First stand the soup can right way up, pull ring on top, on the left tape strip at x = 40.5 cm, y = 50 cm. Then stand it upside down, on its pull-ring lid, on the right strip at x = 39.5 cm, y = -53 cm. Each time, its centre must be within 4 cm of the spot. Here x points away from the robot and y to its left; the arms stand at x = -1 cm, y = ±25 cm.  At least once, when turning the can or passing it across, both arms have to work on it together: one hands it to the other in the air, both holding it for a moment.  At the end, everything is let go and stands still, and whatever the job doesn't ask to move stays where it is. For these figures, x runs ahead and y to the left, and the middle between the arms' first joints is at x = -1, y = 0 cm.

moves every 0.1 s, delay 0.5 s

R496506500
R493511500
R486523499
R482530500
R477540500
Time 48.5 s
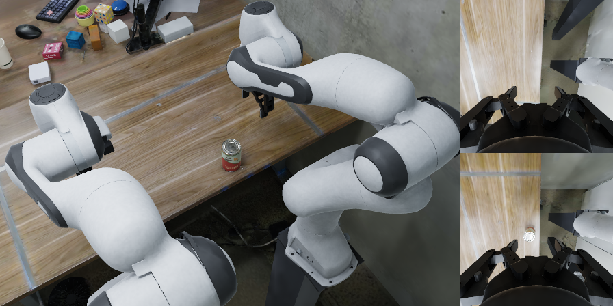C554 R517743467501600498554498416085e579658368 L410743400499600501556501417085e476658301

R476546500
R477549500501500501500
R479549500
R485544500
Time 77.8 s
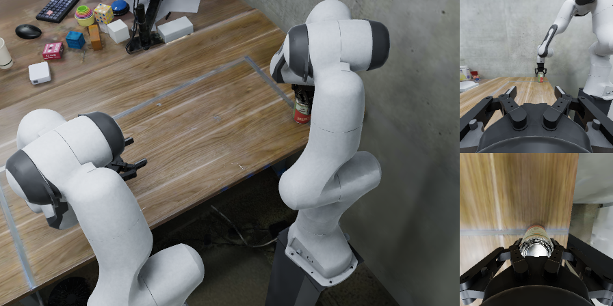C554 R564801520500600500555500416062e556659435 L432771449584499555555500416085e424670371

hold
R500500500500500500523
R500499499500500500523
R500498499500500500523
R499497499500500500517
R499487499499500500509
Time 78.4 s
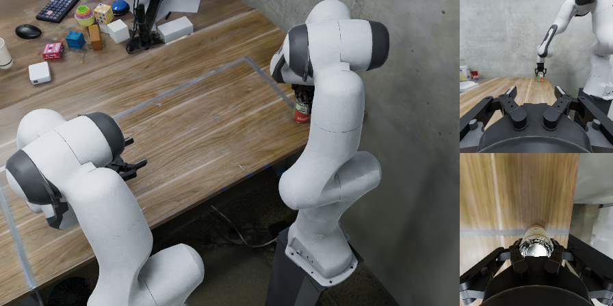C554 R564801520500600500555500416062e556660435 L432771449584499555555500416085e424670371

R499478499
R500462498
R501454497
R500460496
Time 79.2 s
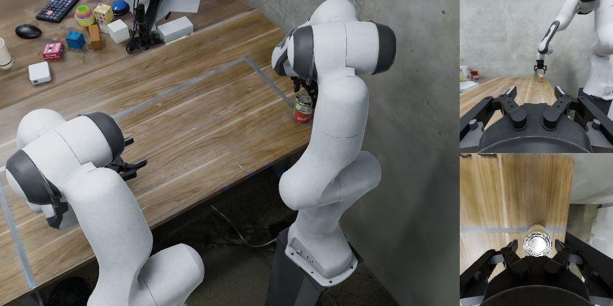C554 R564789521500600500555500416085e558656428 L432771449584499555555500416085e424670371

R501499497
R500498498
R500498498
R500498498
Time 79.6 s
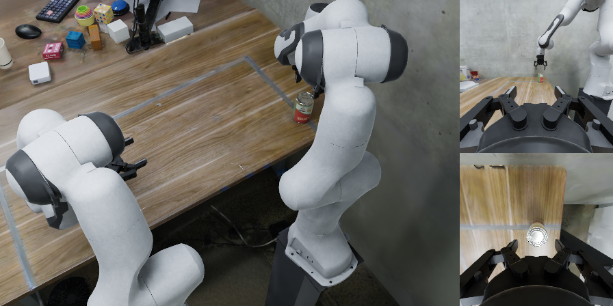C554 R564782521500600500555500416085e560654422 L432771449584499555555500416085e424670371

hold
hold
hold
hold
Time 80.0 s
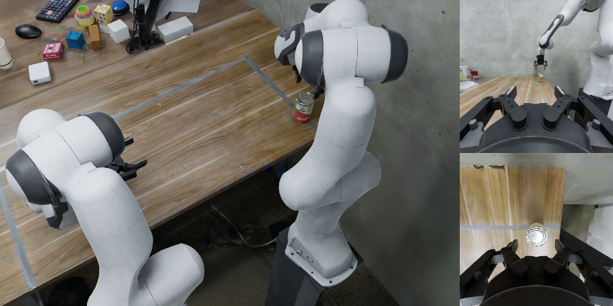C554 R564781520500600500555499416085e560654422 L432771449584499555555500416085e424670371

hold
hold
hold
hold
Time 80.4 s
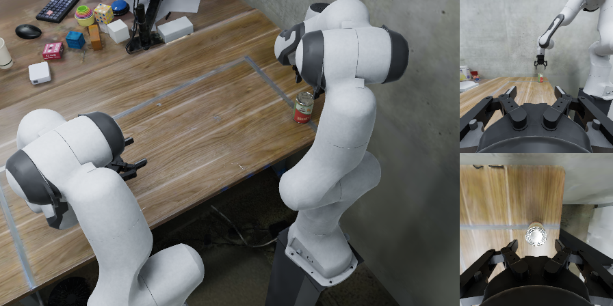C554 R564781520500600500555499416085e560654421 L432771449584499555555500416085e424670371

hold
hold
hold
hold
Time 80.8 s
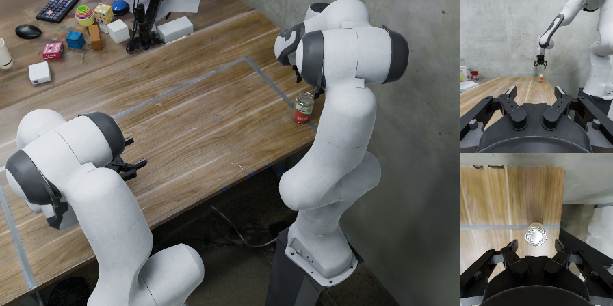C554 R564781520500600499555499416085e560654421 L432771449584499555555500416085e424670371

hold
hold
hold
hold
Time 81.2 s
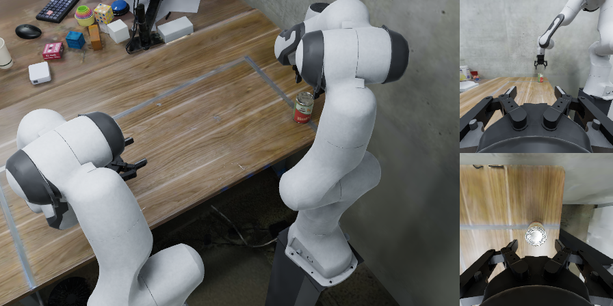C554 R564781520500600499555499416085e560654421 L432771449584499555555500416085e424670371

done
